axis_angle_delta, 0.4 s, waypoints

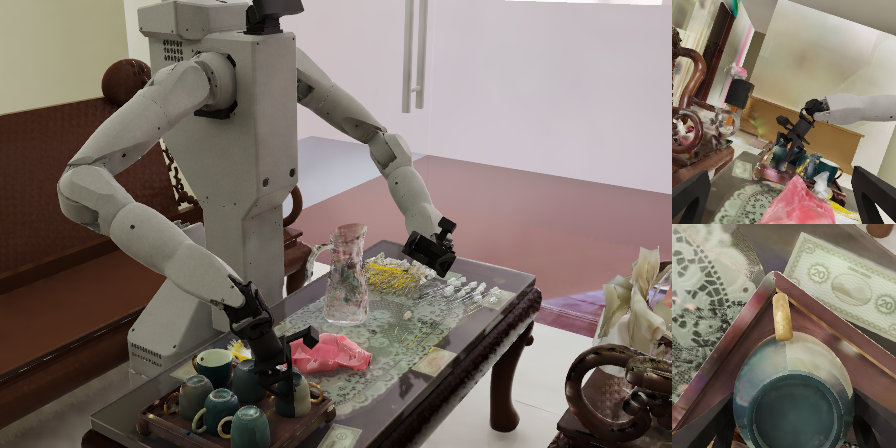R 564 -516 93, 31 24 -92, 62 -79 0, 70. L 574 33 205, 17 -91 38, -94 -4 34, 88. Camera 1363 -1508 912, -53 77 -34, 82 57 0

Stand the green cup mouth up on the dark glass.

right position: 0.2 -0.1 1.4; rotation: -0.80 -0.08 -0.59 0.1; gripper: 2.9
left position: 0.0 0.0 0.0; rotation: -0.51 -0.52 0.69 0.1; gripper: 9.0
